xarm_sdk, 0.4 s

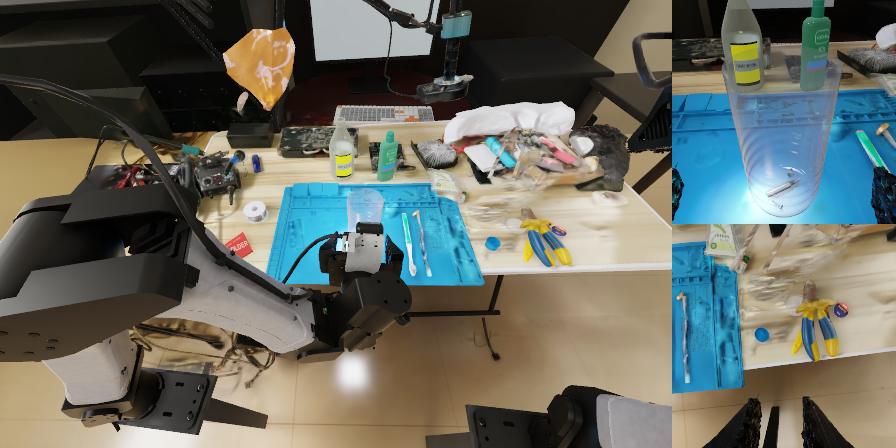R 283 -359 313, 49 -1 -87, -1 -100 0, 23. L 276 -29 97, 99 1 -15, 0 -100 -2, 94. Camera -23 -31 511, 62 10 -78, 10 -99 -5
right.set_servo_cartesian([283.0, -358.8, 313.0, 179.8, -29.1, -0.7])
right.set_gripper_position(206)
left.set_servo_cartesian([276.4, -28.7, 96.9, -170.6, -81.2, -9.2])
left.set_gripper_position(850)

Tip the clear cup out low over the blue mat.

right.set_servo_cartesian([283.0, -359.2, 312.9, 179.8, -29.1, -0.7])
right.set_gripper_position(213)
left.set_servo_cartesian([300.4, -34.3, 88.7, -173.3, -81.4, -7.4])
